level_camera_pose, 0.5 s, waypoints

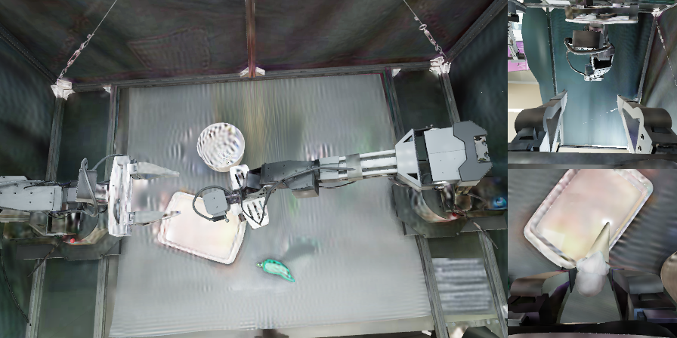R -49 836 148, -35 93 -13, -34 1 94, 36. L -159 618 137, 100 -2 6, -6 4 100, 68. Camera 912, -1 96 29, 100 1 0
R488709287465593487466501594036 L460655284600498506494504600068

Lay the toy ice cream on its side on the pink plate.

R470710277463592485463500593026
